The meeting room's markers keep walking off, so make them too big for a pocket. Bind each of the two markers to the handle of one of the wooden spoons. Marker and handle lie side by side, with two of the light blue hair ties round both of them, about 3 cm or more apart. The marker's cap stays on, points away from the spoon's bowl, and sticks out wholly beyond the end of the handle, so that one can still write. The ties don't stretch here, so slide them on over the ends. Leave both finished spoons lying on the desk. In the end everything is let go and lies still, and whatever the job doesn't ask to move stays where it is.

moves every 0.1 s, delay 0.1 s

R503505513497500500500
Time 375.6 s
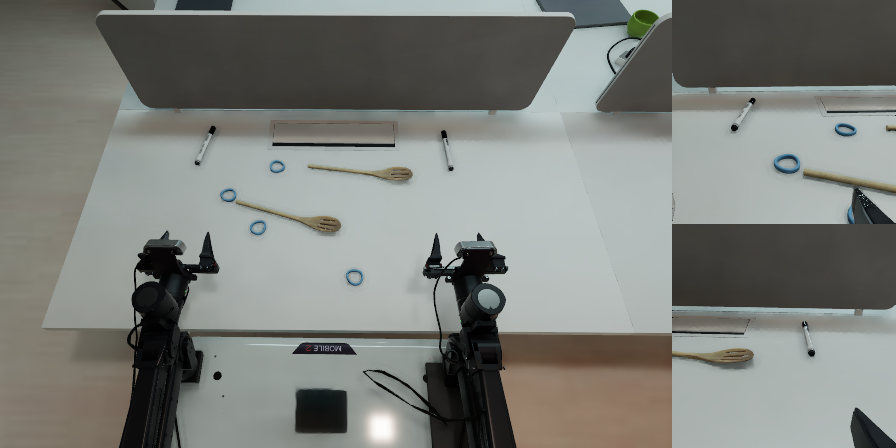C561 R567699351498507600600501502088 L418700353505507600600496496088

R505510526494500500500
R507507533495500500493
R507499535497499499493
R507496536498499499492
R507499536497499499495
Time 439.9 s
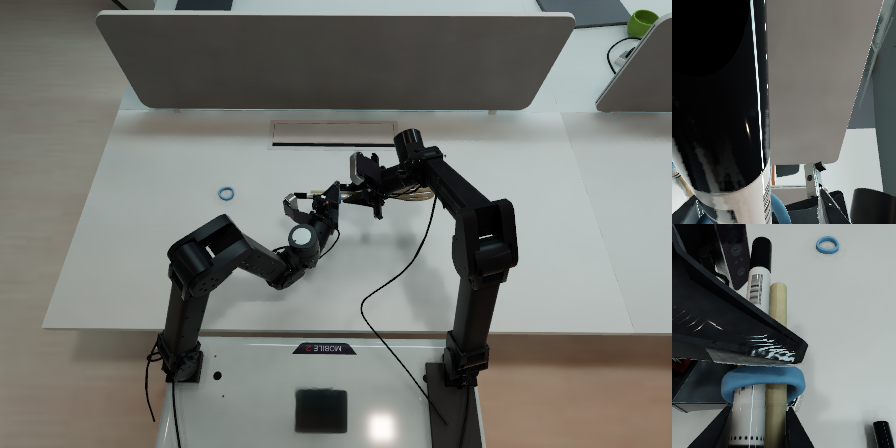C561 R505707381415553500501502600025 L501706386536500593499400500056

L492504482
L486501472
L476499478500500507500
L469499490500501513500
L465501497500501517500
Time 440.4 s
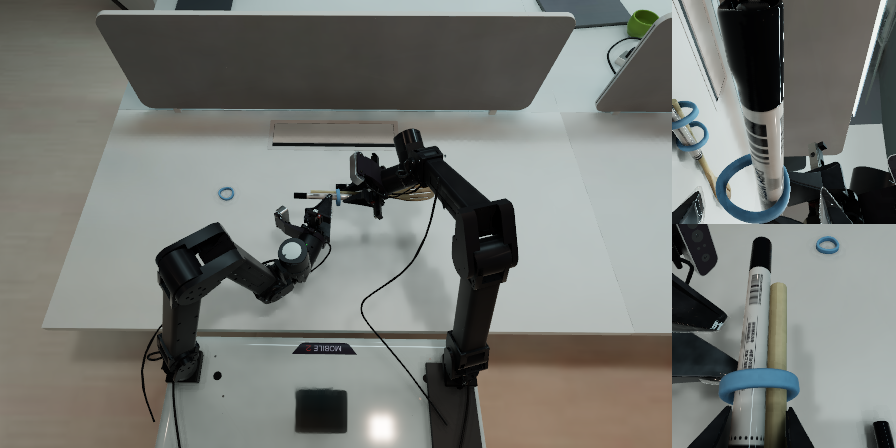C561 R505707381415553500501502600025 L495706377537503593504400501057

L466506497499502519500
L466507496498503520500
L467507496498503520500
L467508496498503520500
L467510496498503520500
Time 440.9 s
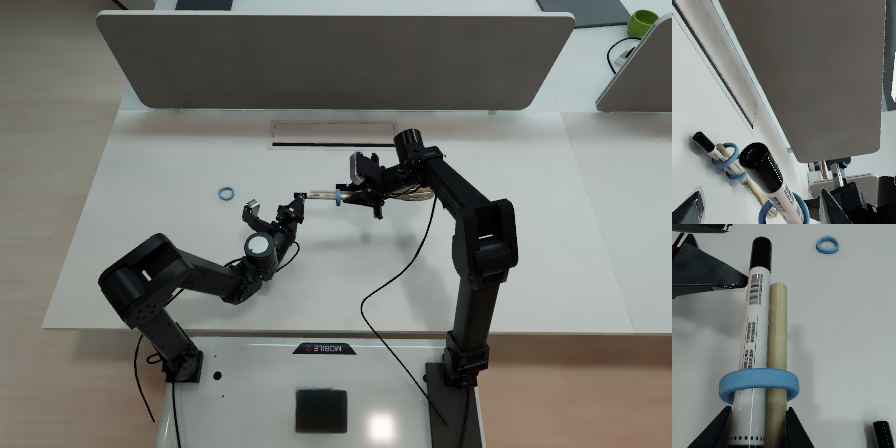C561 R505707381415553500501502600025 L477705376536512592529404501057

L467511499498503520500
L468513502498503520500
L470517506498503520500
L471519509498504520500
L472520511498504520500
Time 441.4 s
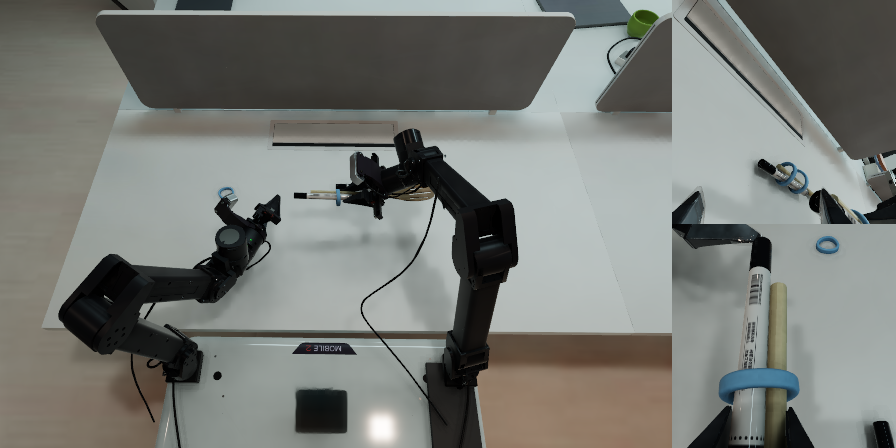C561 R505707381415553500501502600025 L461708378533522592554416501057

L472519512498504520500
L473519513498503519500
L473519514498503519500
L473519514498504519500
L472519514498504519500
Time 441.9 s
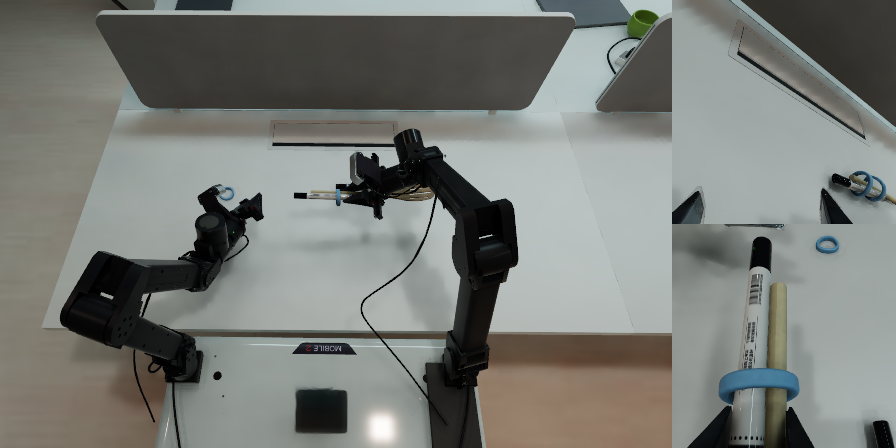C561 R505707381415553500501502600025 L447715385528532590575433500057

L472519514498504519500
L472519514498503519500
L475517513498503518500
L478516511498503516500
L486512507498503512500
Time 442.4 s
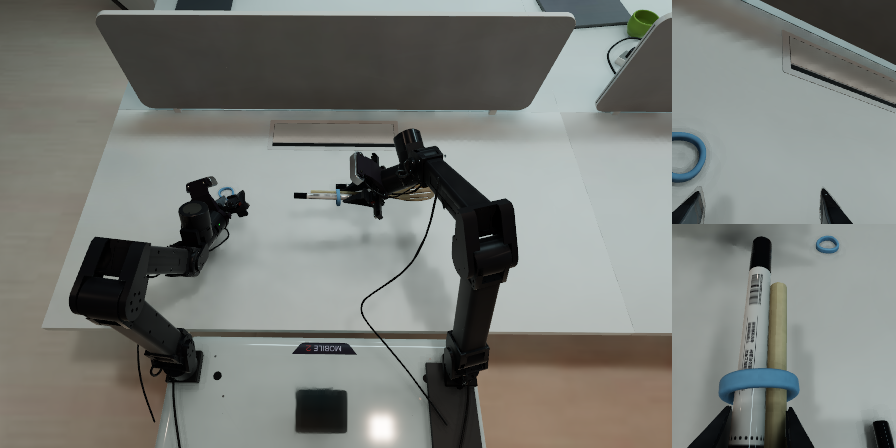C561 R505707381415553500501502600025 L433721392521540589590456499057

L488511505498503512500
L490510504498503513500
L489510504498502513500
L491509503498502511500
L491508502498501512500
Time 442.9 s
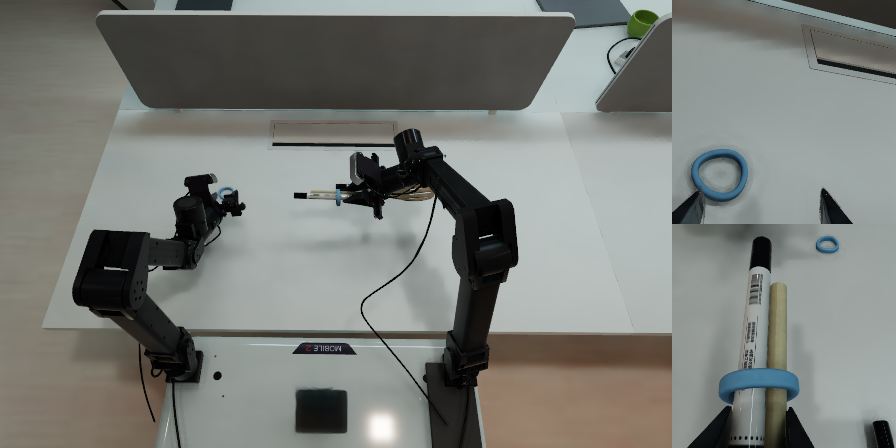C561 R505707381415553500501502600025 L428724395516544589596473496057

L492508502498501514500
L493508502498501515500
L493509502497501516500
L493508502497502516500
L495507501498502510500
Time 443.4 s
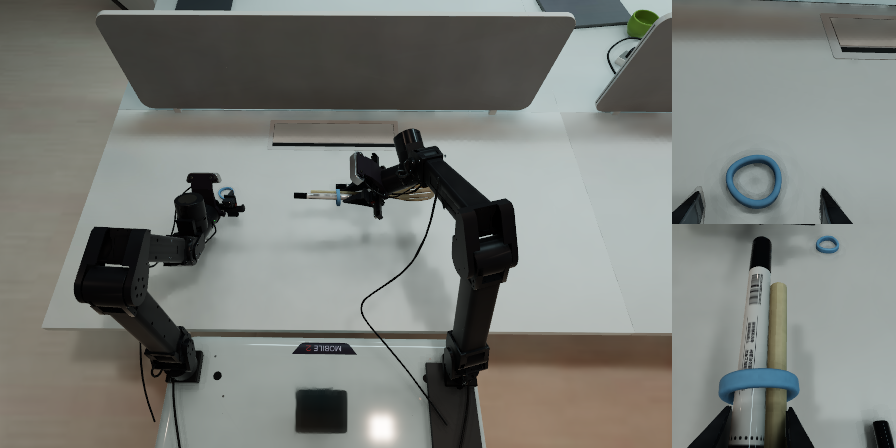C561 R505707381415553500501502600025 L424725396508547588600493495057

L497506499498501505500
L499505499
L500504499
L500504499
L499504499
L500504499
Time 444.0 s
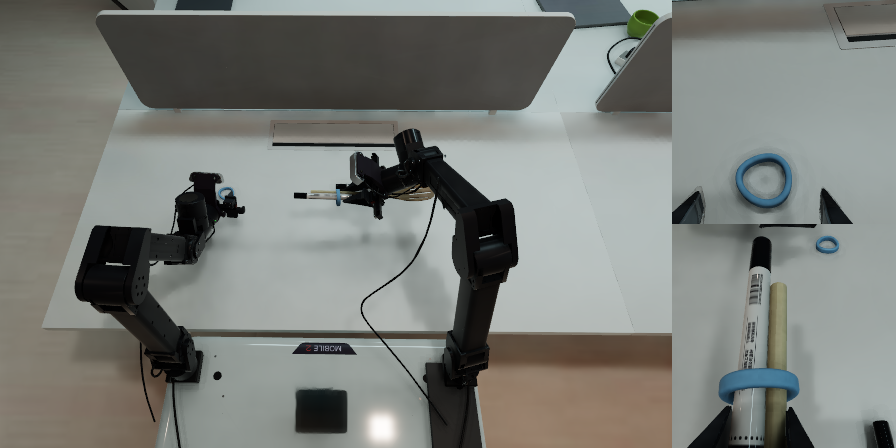C561 R505707381415553500501501600025 L424726397506548588600499493057

L500503499
hold
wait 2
L500509511500498500500
L499518523500496500500
L499521526501495500500
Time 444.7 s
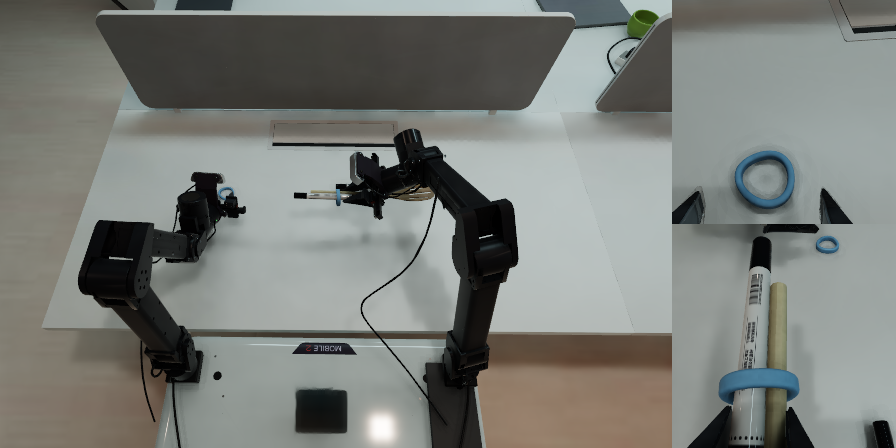C561 R505707381415553500501501600025 L423730399505550586600500494057

L499518524502495499500
L499515517502496499500
L499513512502497499500
L500507507
L500503504
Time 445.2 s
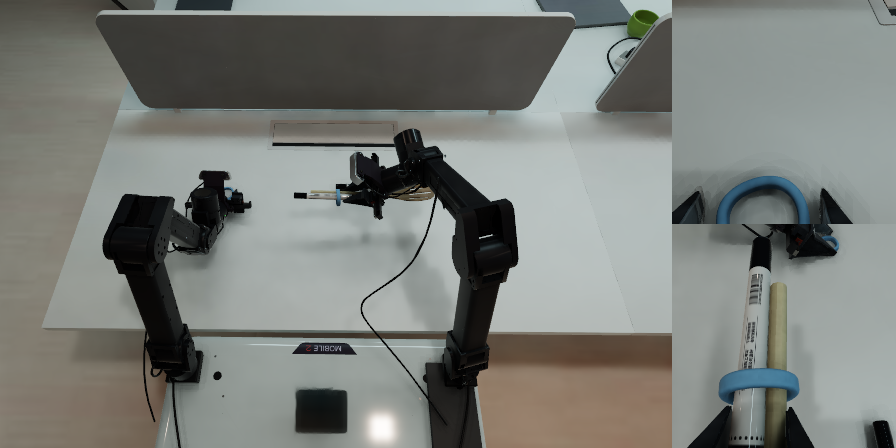C561 R505707381415553500501501600025 L423740407500550586600501500057

L500501502
L500502500
L500502500500500500492
L500502499500500500492
L500502499500500500476
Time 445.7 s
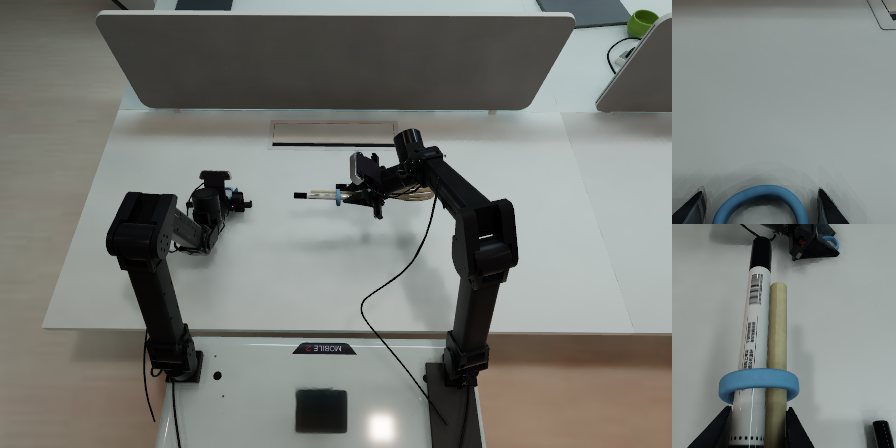C561 R505707381415553500501501600025 L423740408500549587600500500052

L500502499500500499480
L500501498499500499460
L500500498499500500460
L500489498499500500460
L500478499
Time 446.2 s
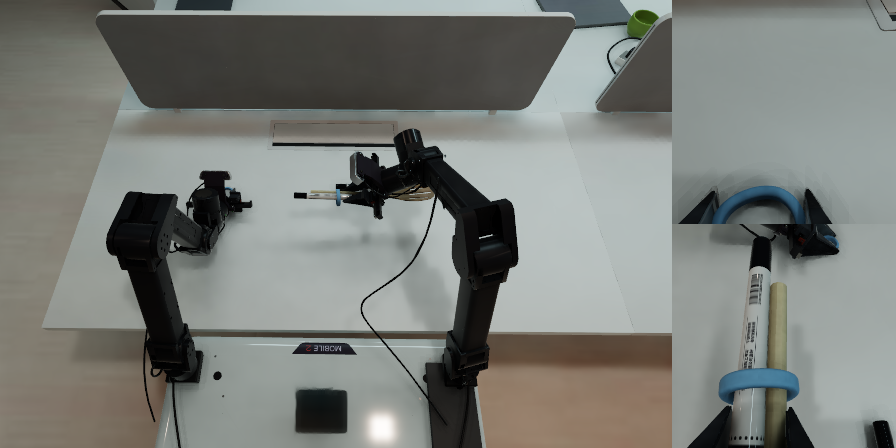C561 R505707381415553500501501600025 L423740408500549587600500500041

L513470494501500492490
L525470488501500484490
L534472483500500479490
L534473483500500477490
L534473483500500477490
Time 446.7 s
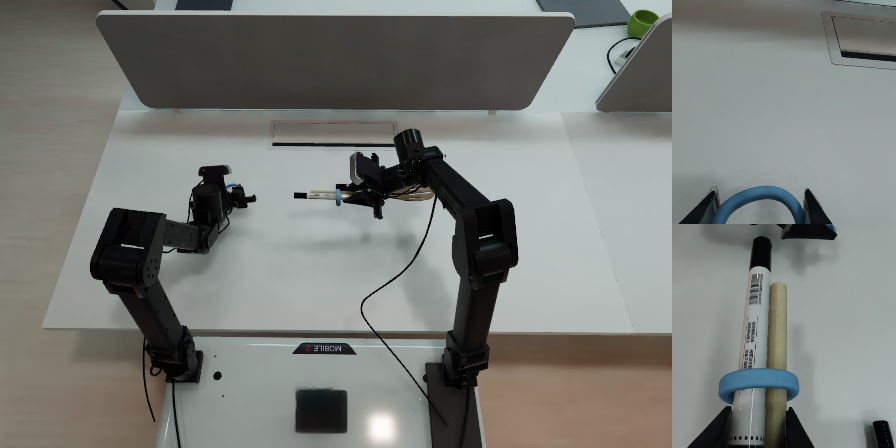C561 R505707381415553500501501600025 L431728403508548587599483501041

L534474483500500476490
L532476484500500476490
L530478485500500477490
L528481486500500477490
L527483487500500477490
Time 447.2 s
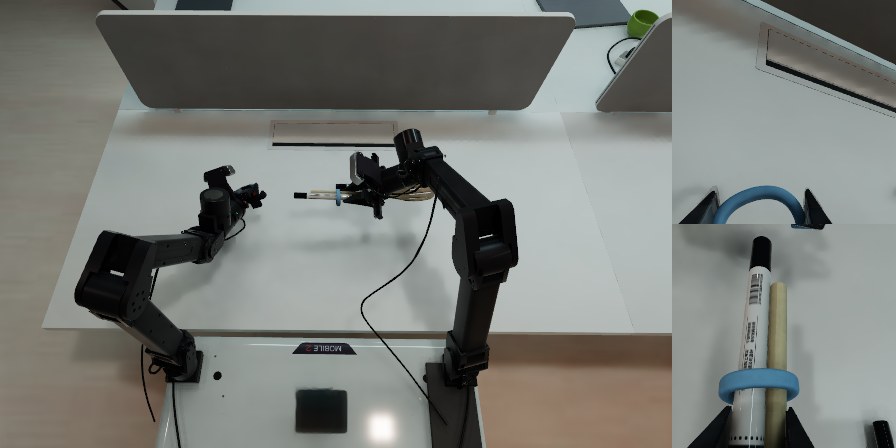C561 R505707381415553500501501600025 L446718395523543587587451501041

L525484489501500476490
L525483490502500476490
L525482490502500476490
L525481490502500476490
L524482491502500476490
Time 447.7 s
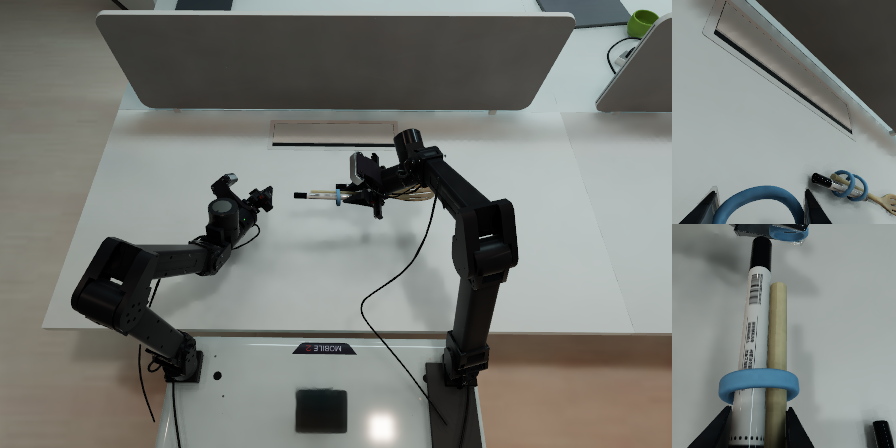C561 R505707381415553500501501600025 L457714389535534587565424503041

L522484492502500478490
L514488496502500485490
L512490498502499485490
L511490499502499484490
L510491498501500486490
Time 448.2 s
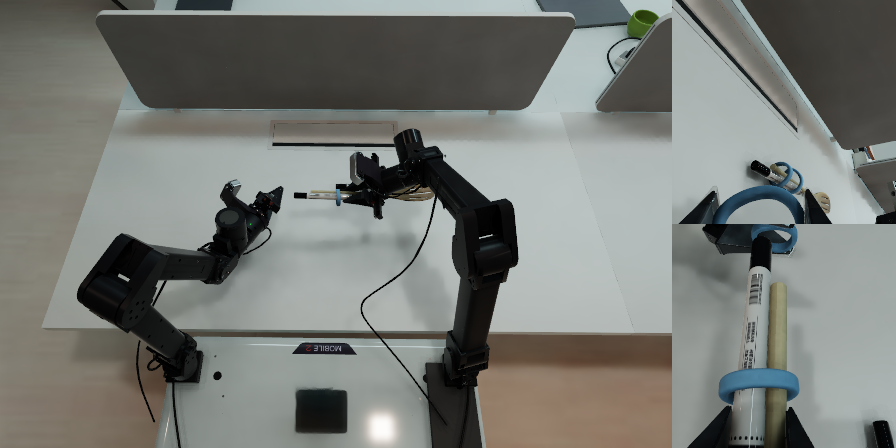C561 R505707381415553500501501600025 L465710386543523587543410503041

L508490500502500485490
L508492500502500484490
L506493499502500488490
L506491499502500487490
L507491499502500484490
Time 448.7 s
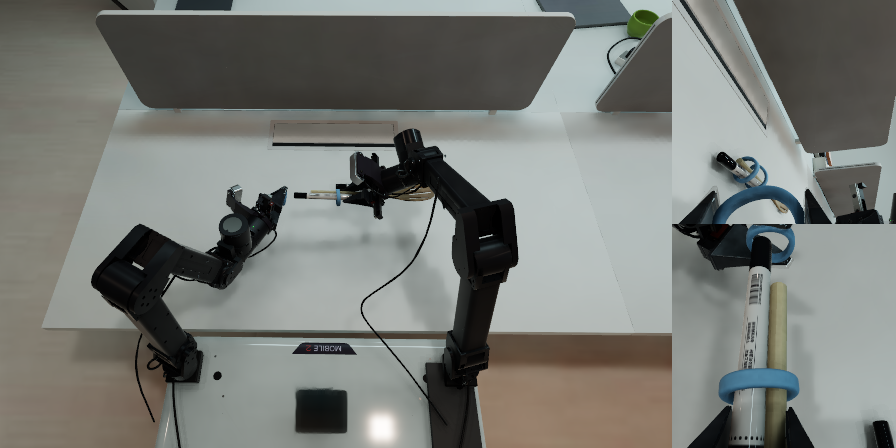C561 R505707381415553500501501600025 L469709385546514588524403503041

L508492499501500481490
L507490499502500480490
L504490500502500486490
L502492500502500493490
L501493500502500497490
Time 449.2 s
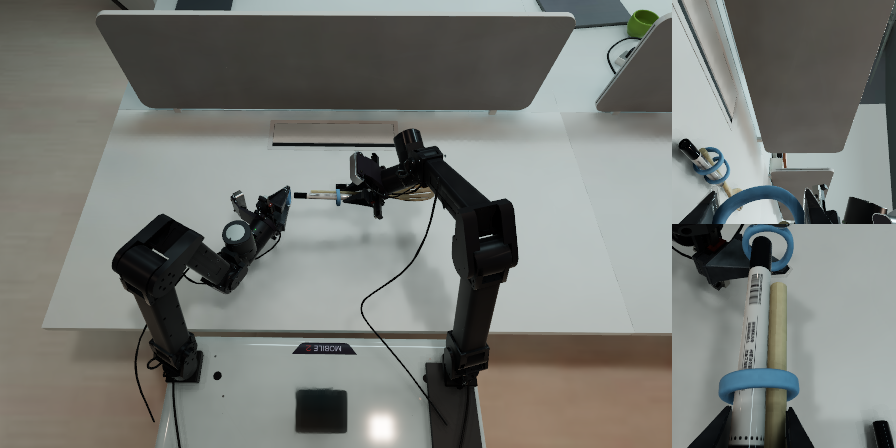C561 R505707381415553500501501600025 L471708385548504588502400503041

L501495500
L500495500
L500496500
L500496500
L500498500
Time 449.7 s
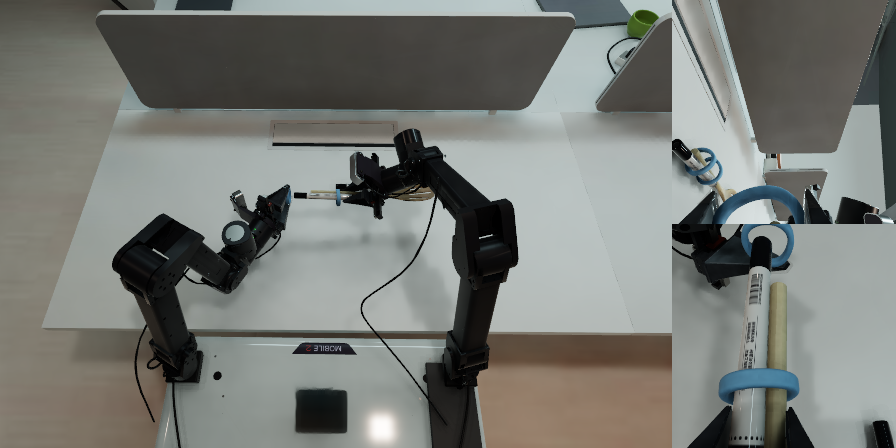C561 R505707381415553500501501600025 L471707385548502588501400502041

hold
hold
L507499500
L513498500
L523500501
L529503503
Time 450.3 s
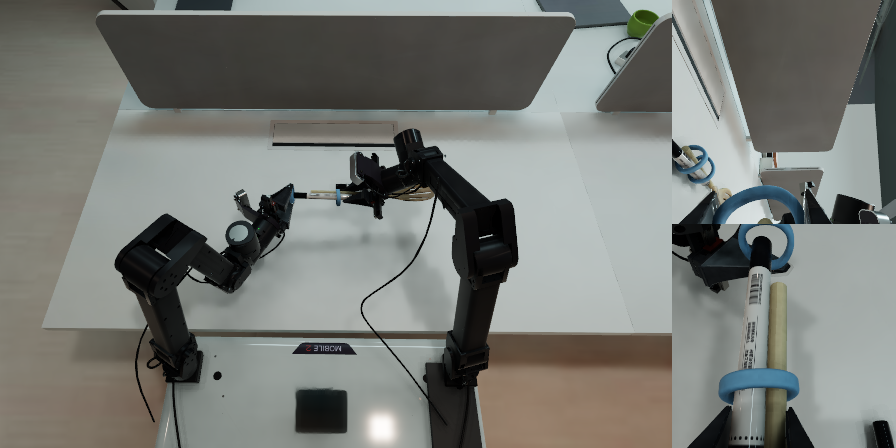C561 R505707381415553500501501600025 L475705385548500588500400501041

L525505503
L517504503
L512504503
L513504501
L514504500
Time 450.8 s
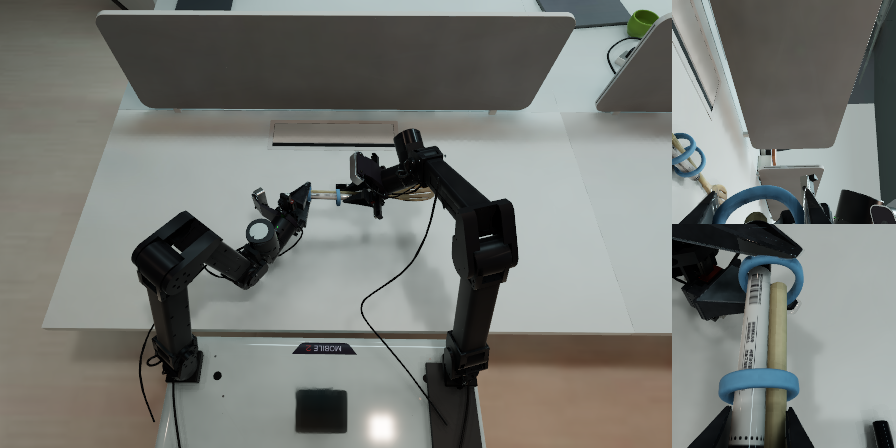C561 R505707381415553500501501600025 L485706386548500588499400501041

L514504499
L511504499
L507504499
L503504501499499502517
L501504501499499502517
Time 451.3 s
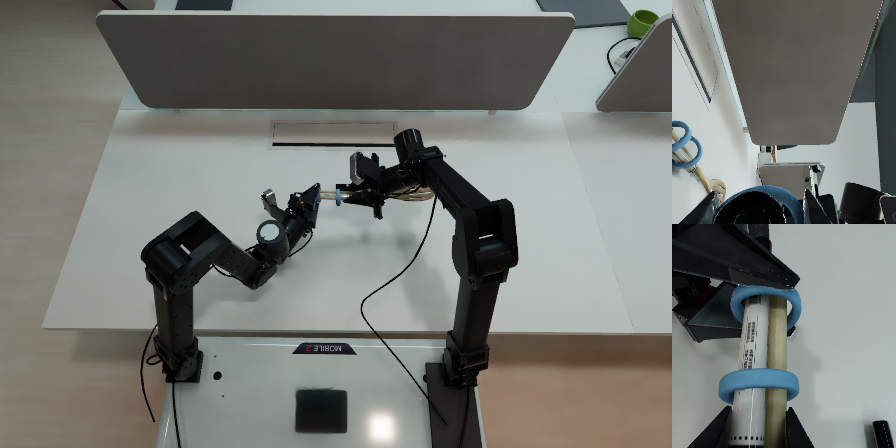C561 R505707381415553500501501600025 L490706385548501588499400501042

L500504497499500502515
L499504494
L493502482
L486498472
L479486471501500500516
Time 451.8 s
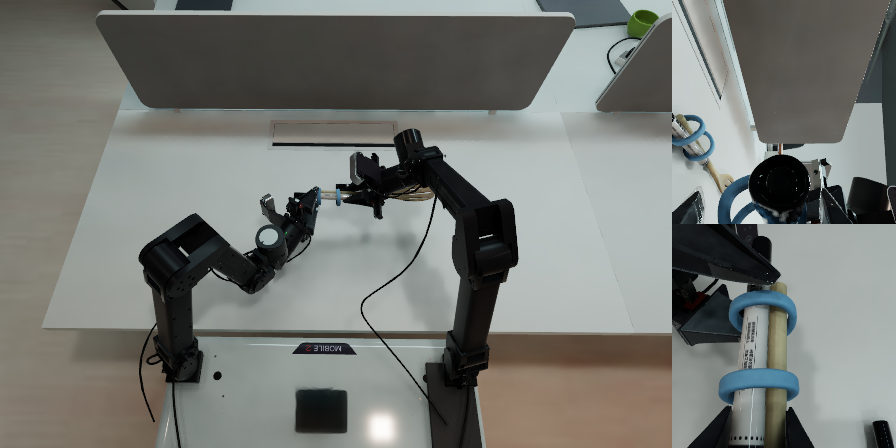C561 R505707381415553500501501600025 L488708381548503588501400503057

L474476476502500500516
L471473478501499500525
L471478478499500501517
L483490487498500502509
L495501495498501502500
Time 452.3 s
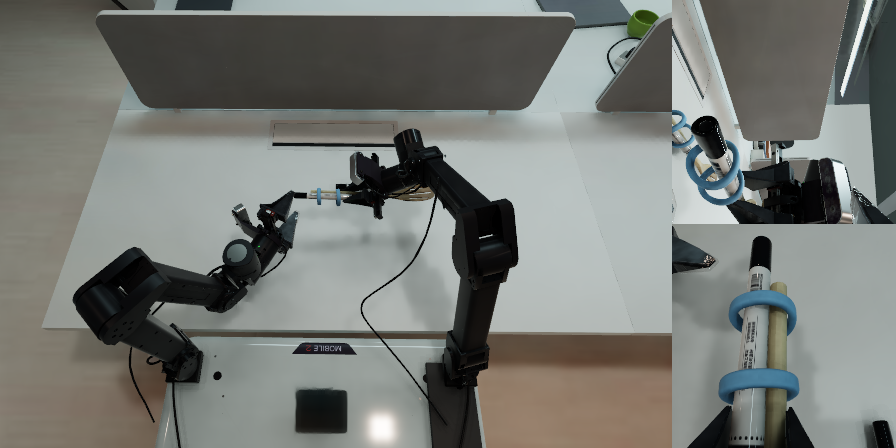C561 R505707381415553500501501600025 L476695370547499588498400500087

L501508499498501503500
L501505499
L501504499
L501503499
L501502500
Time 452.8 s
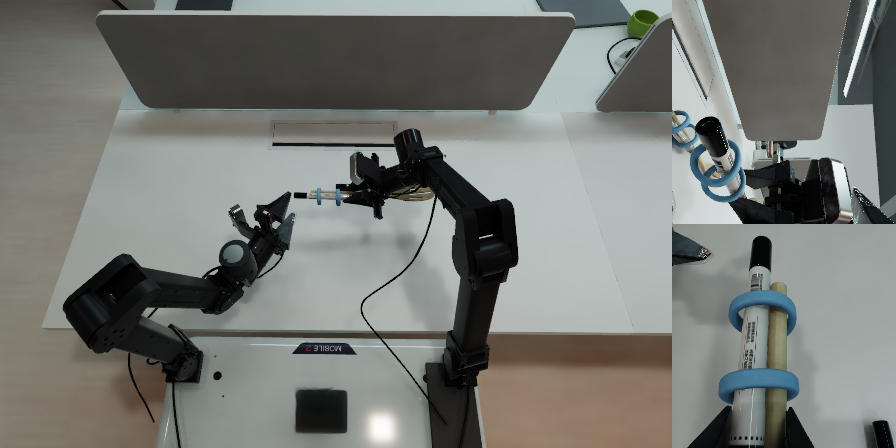C561 R505707381415553500501501600025 L475696369547501588500400501087

L500502500
hold
hold
hold
R498512498
R497524495
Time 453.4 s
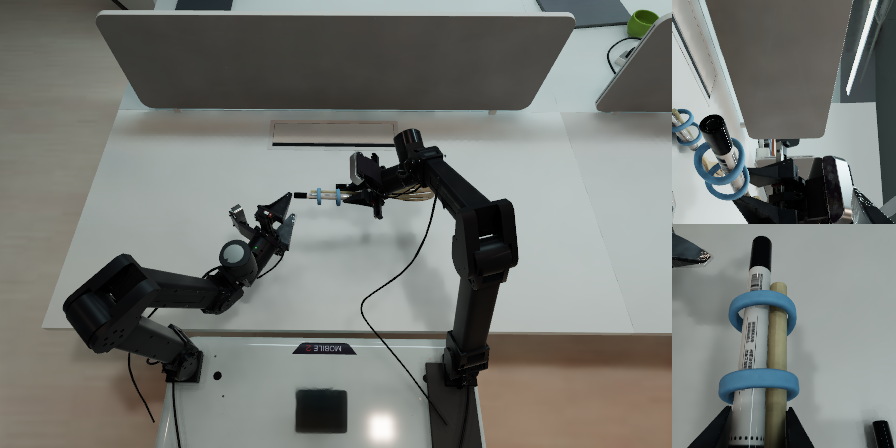C561 R505708381415553500501501600025 L475696369548502588501400501087

R496531495500500501490
R495532496500500502490
R495532497
R495531496500500503490
R495529497
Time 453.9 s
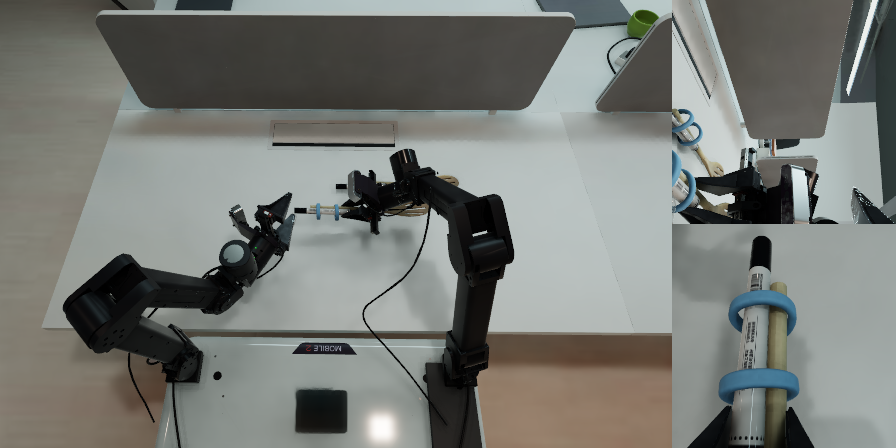C561 R504722378415553500501502600025 L475697369548502588501400501087

R496528498
R497524500
R498522500
R498519500
R499518499
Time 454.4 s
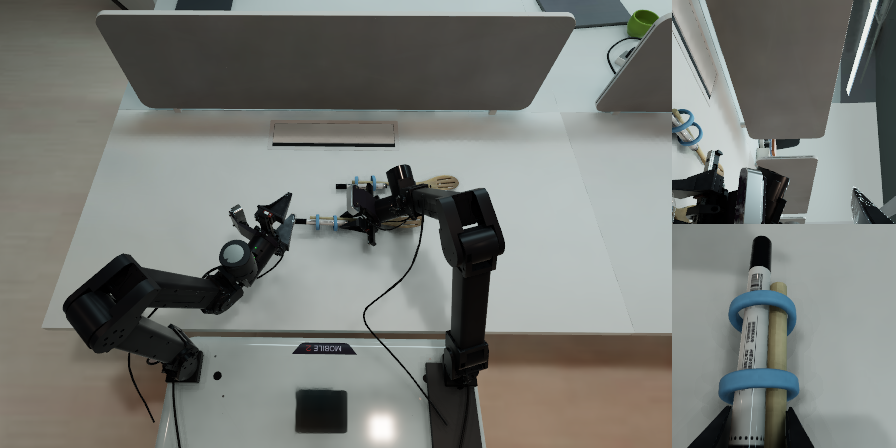C561 R503734378414552500501501600025 L475697369548502588501400501087

R499511499
R499507499
R499503499500500501514
R499503498499500501505
R500503498499500501512
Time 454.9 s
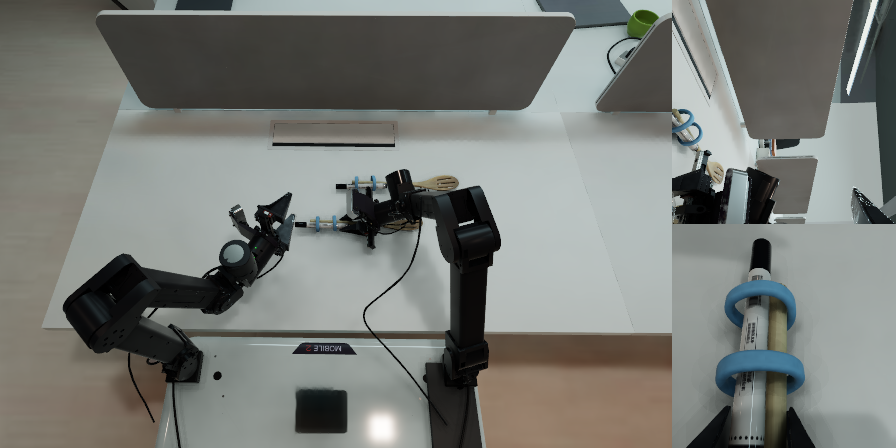C561 R503738378414551501501500600029 L475697369548502588501400501087

R500502499499500501505
R504498498
R508494498
R514481498499500500521
R517469499500500500521
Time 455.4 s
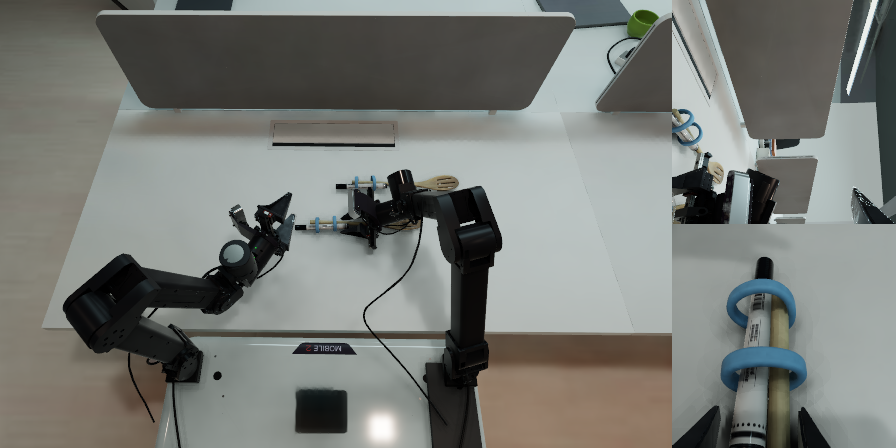C561 R505736377414551500501502600041 L475697369548502588501400501087

R514456500500499500540
R510452498499499500533
R505469497499499500520
R503489496499499500505
R502502497
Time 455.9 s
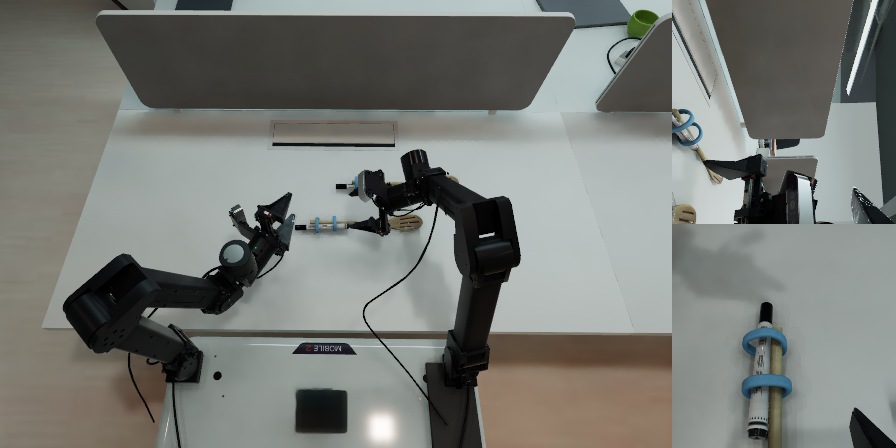C561 R509719378414550500501500600087 L475697369548502588501400501087

R501502499
hold
hold
hold
hold
